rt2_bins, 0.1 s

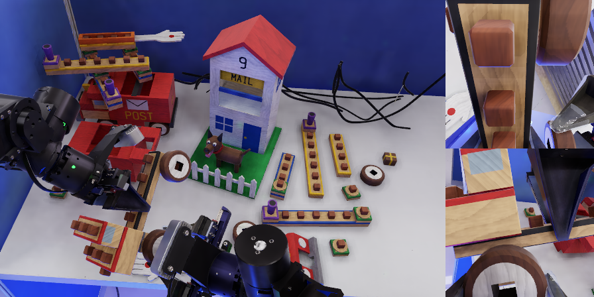R 294 59 171, 47 84 -27, 86 -37 34, 51. L 364 107 185, 0 -71 -71, -51 -61 61, 31. Camera 8 -6 701, 68 -4 -73, -2 -100 3

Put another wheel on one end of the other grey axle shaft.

0 128 129 128 128 128 128 227 128 128 128 128 128 128 255
